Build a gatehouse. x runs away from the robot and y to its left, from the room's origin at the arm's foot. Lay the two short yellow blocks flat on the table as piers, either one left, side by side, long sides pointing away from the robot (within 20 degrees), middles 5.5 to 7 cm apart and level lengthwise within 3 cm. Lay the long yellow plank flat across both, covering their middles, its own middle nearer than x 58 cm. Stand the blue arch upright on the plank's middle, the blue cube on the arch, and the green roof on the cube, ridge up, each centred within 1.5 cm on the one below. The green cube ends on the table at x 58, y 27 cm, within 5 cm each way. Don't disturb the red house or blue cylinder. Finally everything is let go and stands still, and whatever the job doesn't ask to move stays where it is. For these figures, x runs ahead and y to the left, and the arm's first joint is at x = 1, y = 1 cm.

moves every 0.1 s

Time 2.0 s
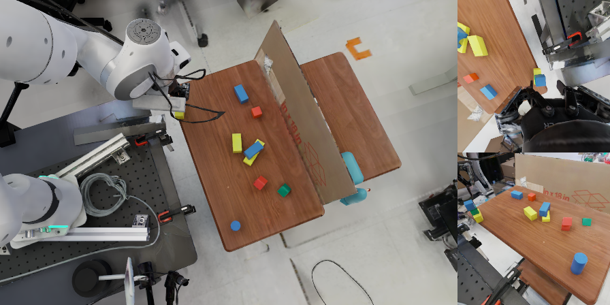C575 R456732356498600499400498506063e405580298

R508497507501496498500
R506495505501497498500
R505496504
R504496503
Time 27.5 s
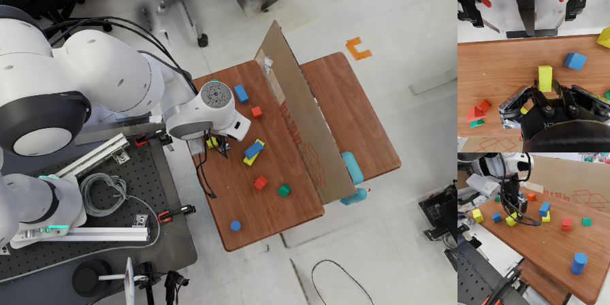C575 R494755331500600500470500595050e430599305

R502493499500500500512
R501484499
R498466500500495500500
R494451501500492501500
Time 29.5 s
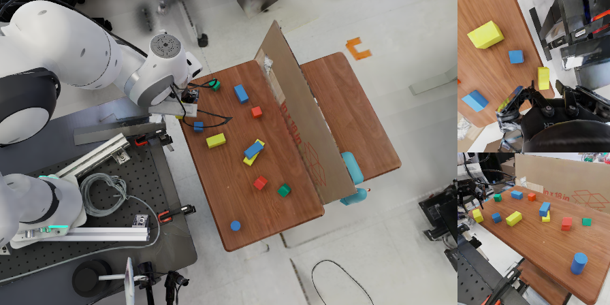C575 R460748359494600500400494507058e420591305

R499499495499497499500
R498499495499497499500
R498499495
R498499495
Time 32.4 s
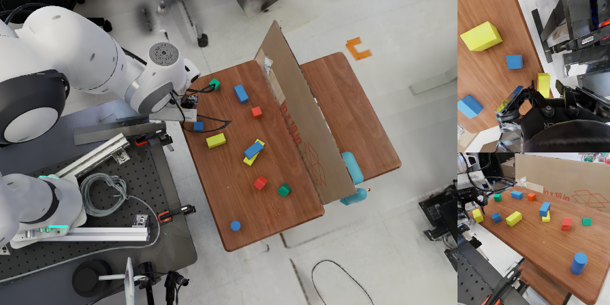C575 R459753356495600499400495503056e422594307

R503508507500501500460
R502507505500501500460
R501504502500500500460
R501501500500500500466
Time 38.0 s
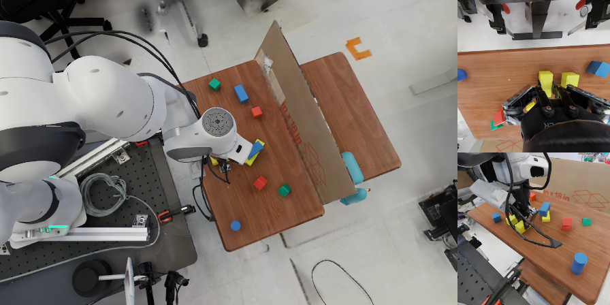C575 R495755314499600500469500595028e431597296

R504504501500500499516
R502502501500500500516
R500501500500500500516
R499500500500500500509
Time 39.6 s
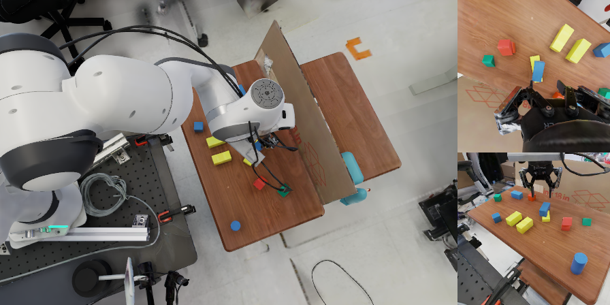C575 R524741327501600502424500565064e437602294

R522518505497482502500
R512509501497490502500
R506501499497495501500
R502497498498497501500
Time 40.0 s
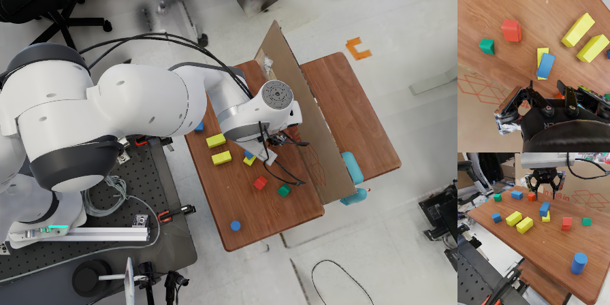C575 R528746329501600502417499556064e441608295

R500496497498498501500
R499497496497498501500
R499497496
R498498498
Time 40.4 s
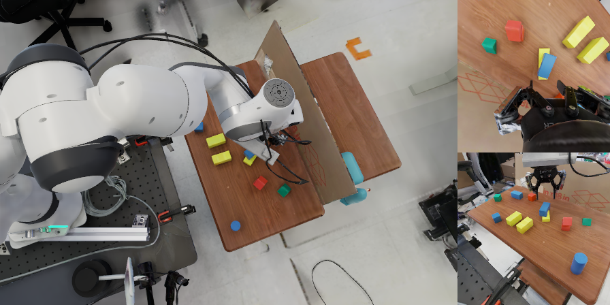C575 R529745328500600500416500554064e441608295

R498498499
R498499500
hold
hold
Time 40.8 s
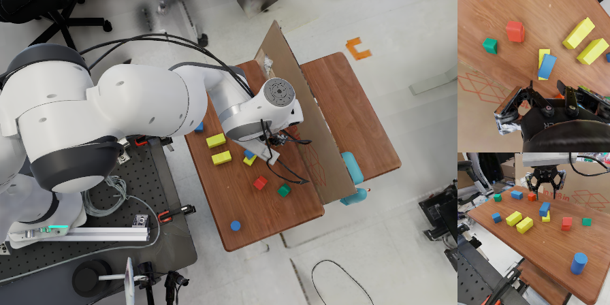C575 R528745328500600500416500554064e441608295

hold
hold
hold
hold
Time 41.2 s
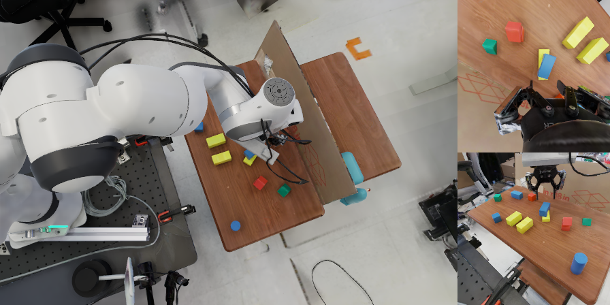C575 R528745328500600500416500555064e441608295

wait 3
R500499498
R500499498
R499499498
R499500498
R499500498
R499500498
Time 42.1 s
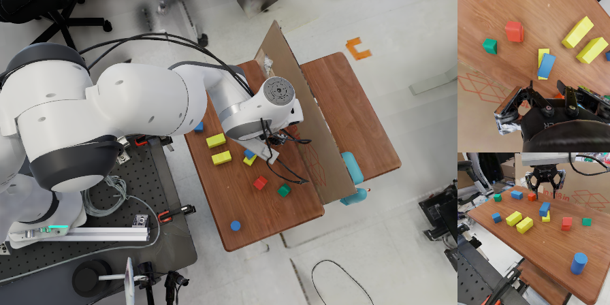C575 R528745328500600499416500555064e441608295

hold
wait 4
R500509500
R500517499
R500525499
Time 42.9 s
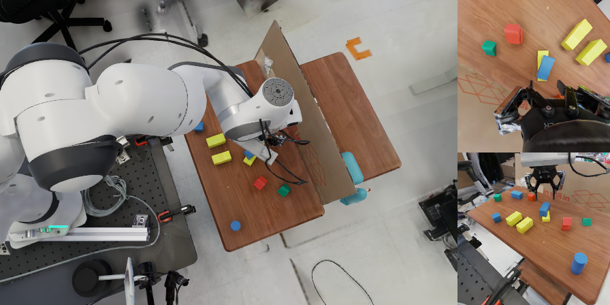C575 R527746327499600499416500555064e441608295

R503532501
R505533502
R507531503
R509525504
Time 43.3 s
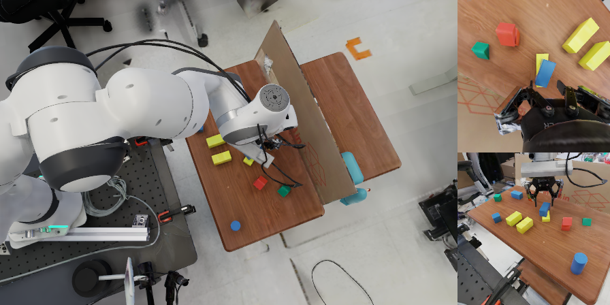C575 R525753326498600498416499555064e443610295

R511519505
R512514505
R513510505
R513509505
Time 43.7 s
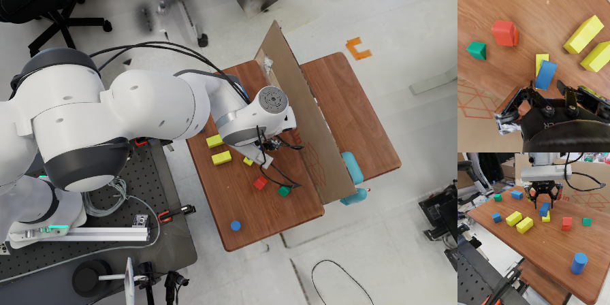C575 R525754326498600498416499555064e444612296

R513509505
R512509505501500498460
R510509504501500499460
R507508503501500499460
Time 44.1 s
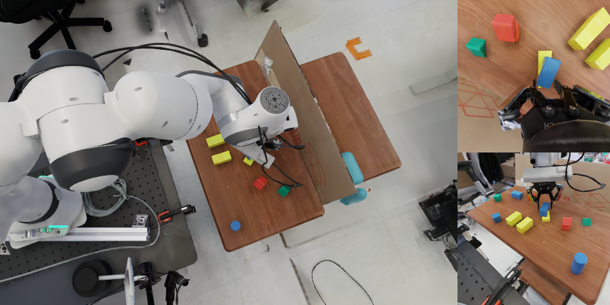C575 R527756327499600499416500555046e444614296

R505505502501500499460
R502501501501500500460
R500498500500500500469
R495490500500489500471
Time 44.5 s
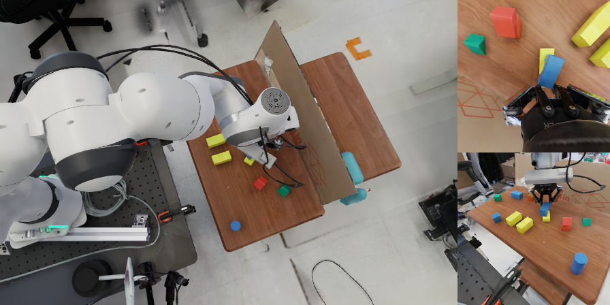C575 R528757328500600499416500554029e445615296

R491481500500478501471
R473466502501469501471
R453452502501464502490
R429446500501462502490
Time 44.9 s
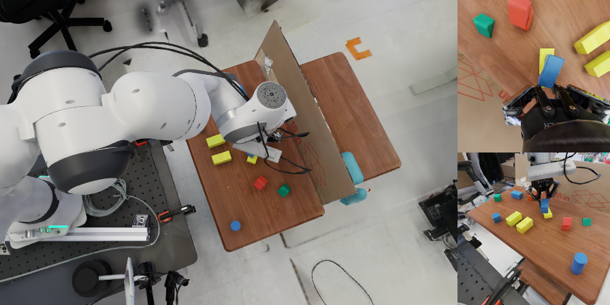C575 R527754330501600499406501533029e444612295

R413445499500461502490
R403456497500460501490
R399468496500460501490
R417486492500465500490
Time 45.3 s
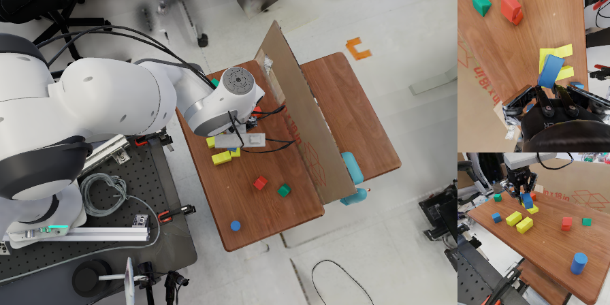C575 R503743334499600500400499491029e433596291

R438500489500469500490
R462501488500479499490
R479499489500488500490
R488495491500494500490
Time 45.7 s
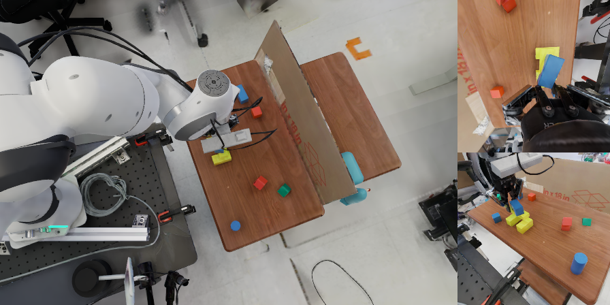C575 R492745333499600499404499472029e429593290

R492492494500496499490
R493491495500497499490
R492491495
R493492495
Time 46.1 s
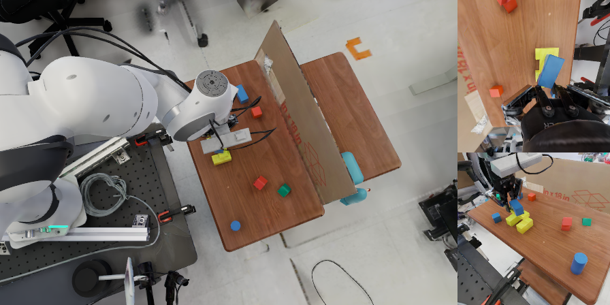C575 R492744332500600499405499470029e428592289

R494493495
R496496497
R498498499
hold
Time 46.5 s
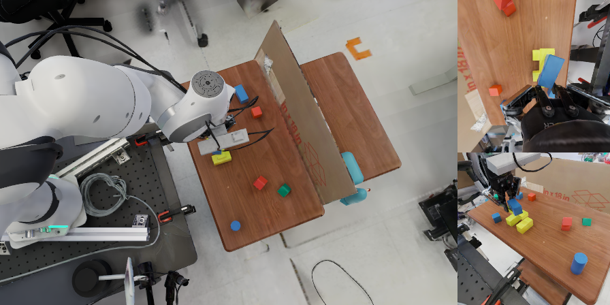C575 R490742331500600499405500469029e426590288

R501502501
R502502501
R502502501
R502502501
R502502501
R502502501
R502502501
R502502501
R502502501
R502502501
R502502502
R502502501
R501502501
hold
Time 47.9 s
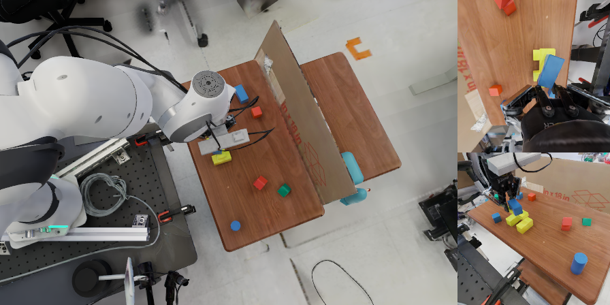C575 R491743331500600499405500470029e427591288

hold
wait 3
R500507500
R500515500
R500518500
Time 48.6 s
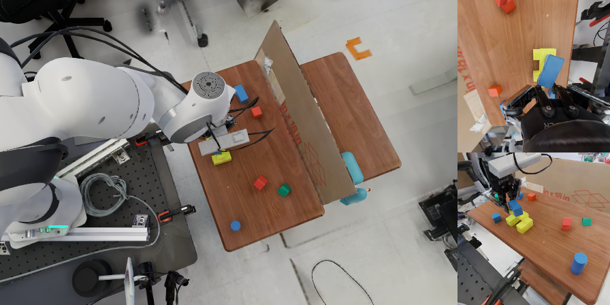C575 R491744331500600500405500469029e428591289

R501520499
R501515500
R502510501
R501505502
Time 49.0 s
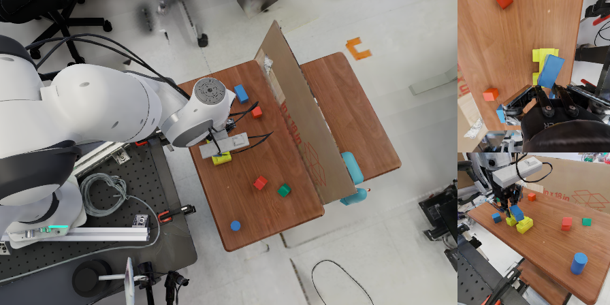C575 R490749331499600500405499469029e431594289

R501501502
hold
hold
hold
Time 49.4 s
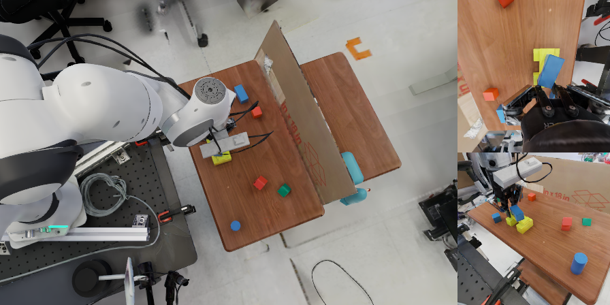C575 R491749331500600500405500469029e431594289

hold
R500500500500501500530
R500499500500500500530
R500499499500500500530
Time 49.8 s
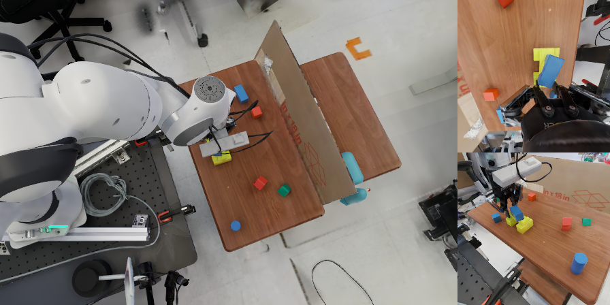C575 R491749331500600499405500469041e431594290

R500499499500500500522
R500491499500500500513
R499482499
R499460499
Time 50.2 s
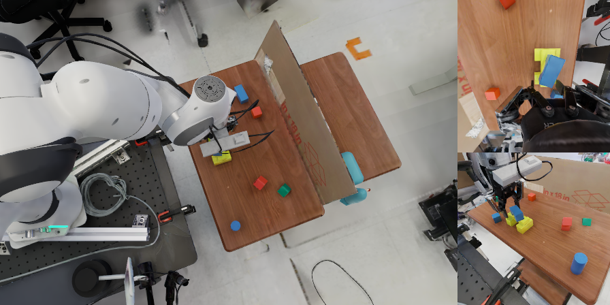C575 R492748332501600500405501469059e430593290

R497439499
R479449508500508502500
R461468517500514502500
R448504522500519502500
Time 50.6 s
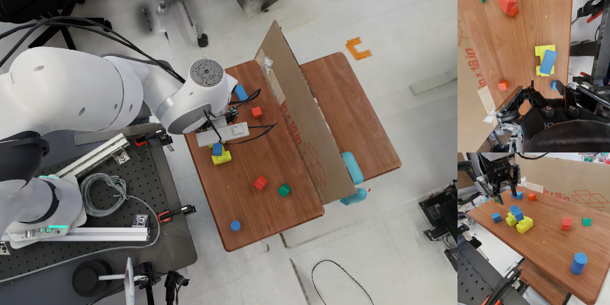C575 R492736335502600500403502475059e423588288

R442533524500521503500
R455541519500520502500
R471540511500518501500
R486527503500512501500
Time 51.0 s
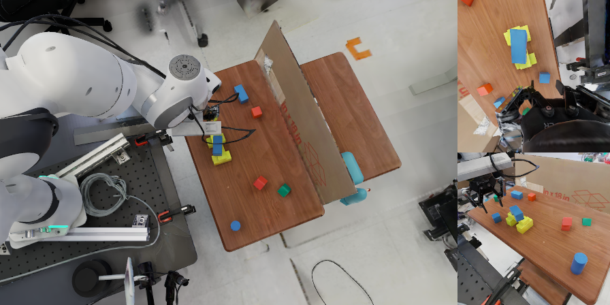C575 R477745342500600499400500497059e423590295

R495515499500507500500
R500506498
R501502498
hold
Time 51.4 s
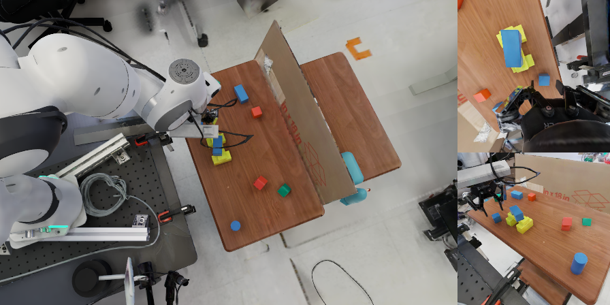C575 R477748342500600499400500501059e425591296

hold
hold
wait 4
R499509500
R499517500
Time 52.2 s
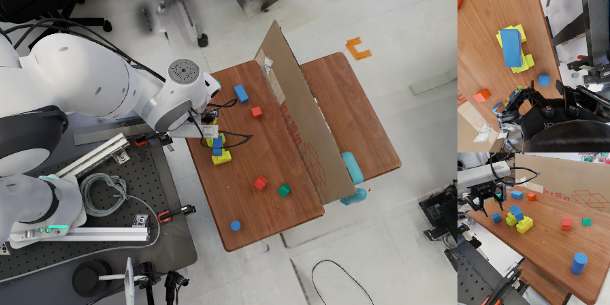C575 R476749342500600499400500501059e426592297

R499520500
R500521501
R502516502
R504512503
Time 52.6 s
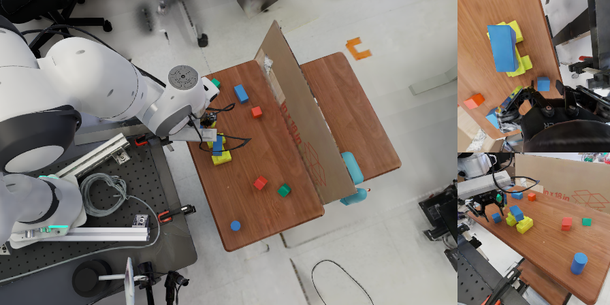C575 R475754341500600499400500501059e428595299

R504507503
R504503503
R504501502
R504500502
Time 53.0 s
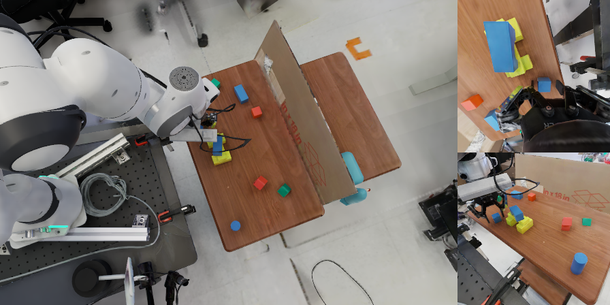C575 R475756341500600499400500501059e429596299

R503500502500500500460
R503500502500500500460
R502501501500500500460
R501501501500500501460
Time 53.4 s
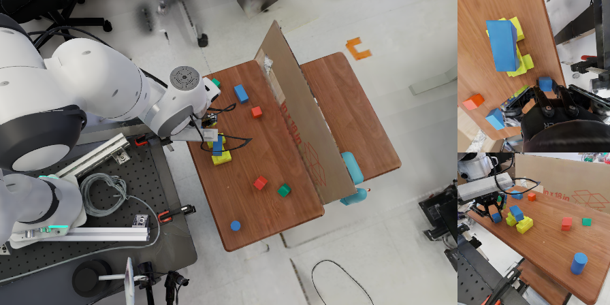C575 R476756342500600500400500501033e429596299

R501501500500500501464
R500501500500500501470
R499491499500499501470
R499481499500499501470
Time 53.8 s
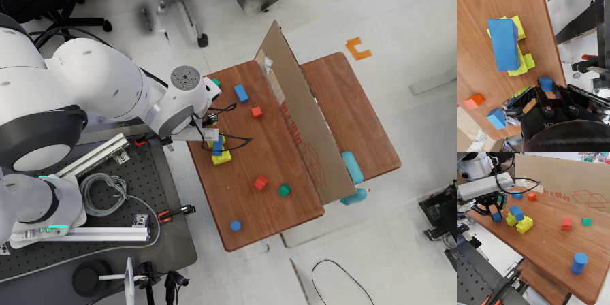C575 R477756342500600500400500501030e429596299

R502457495
R505434490
R516420474
R524415459499499500490
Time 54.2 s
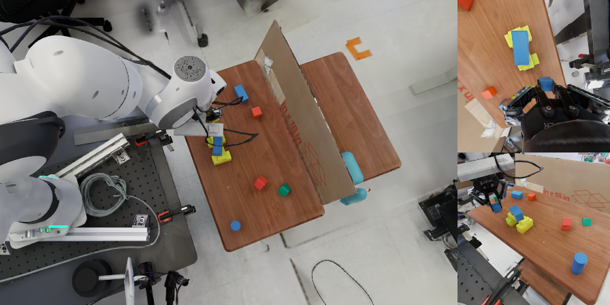C575 R480745342500600500400500502030e425591294

R530433444
R533453436
R522483449
R512505466
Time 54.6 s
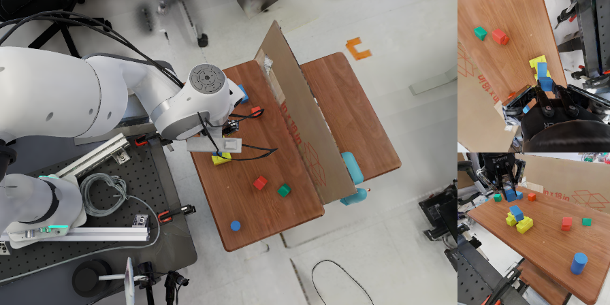C575 R493729325501600498400502503030e417583285

R502510484
R498508496501498502490
R499503501
hold
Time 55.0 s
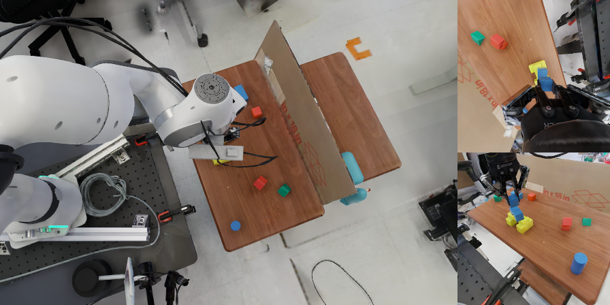C575 R493732322499600498400499503030e419584285

R501498501
R501498501
hold
hold
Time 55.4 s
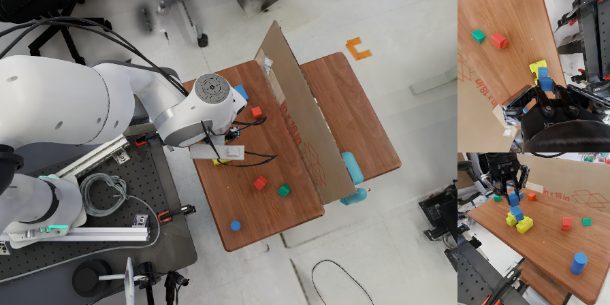C575 R493731322500600498400500502030e419584285

hold
hold
hold
R500507500
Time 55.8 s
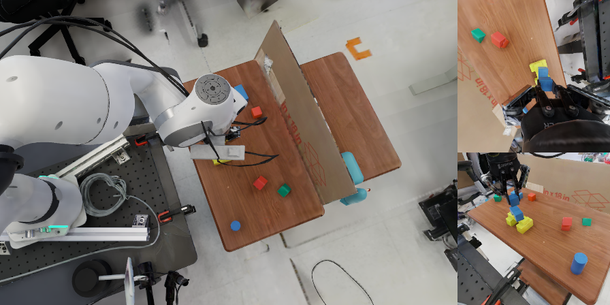C575 R493731322499600499400500501030e419584285

R500514500
R499518500
R499521500
R500517499
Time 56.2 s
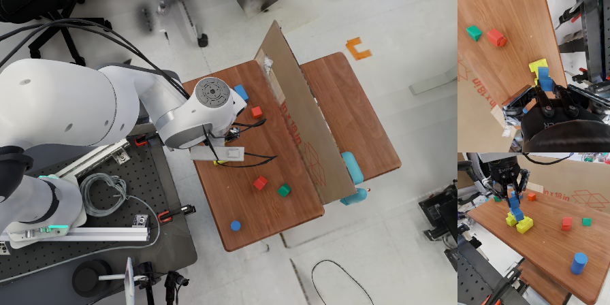C575 R493734323499600500400499501030e421585285

R501513498
R502508498
R502505498
R503503498
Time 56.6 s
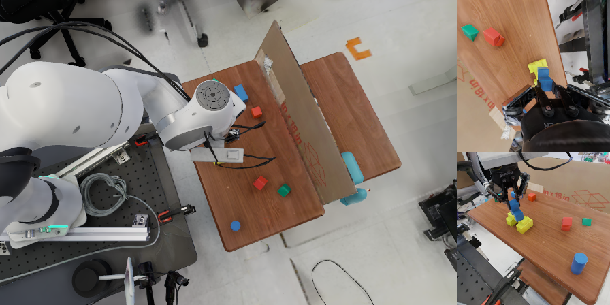C575 R492737323499600501400499502030e422586285

R502503498
R502503498
R502503498
R502503499499501499528
R501502500499501500528
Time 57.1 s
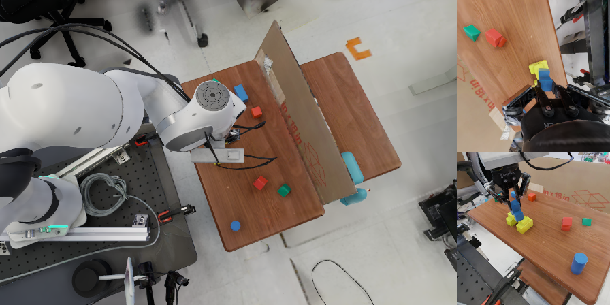C575 R493737322499600500400499500030e423587285

R501501501500501500528
R500500502500501500521
R500491501500501500512
R499482501
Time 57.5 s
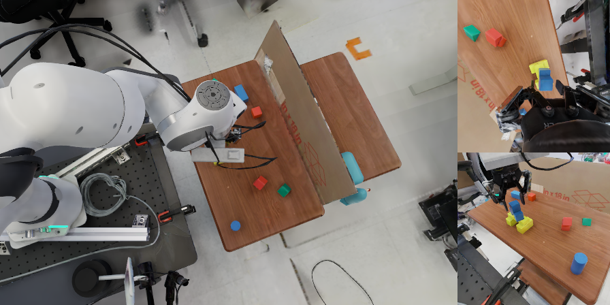C575 R493737323500600500400500501058e422586285

R499460500
R497439499
R494419498
R492407497
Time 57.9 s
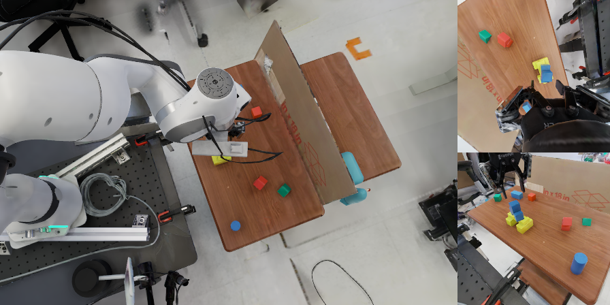C575 R496723324501600499400501503058e415582284

R504415486500504501500
R517428476500509501500
R535462465501513502500
R549490459501517503500
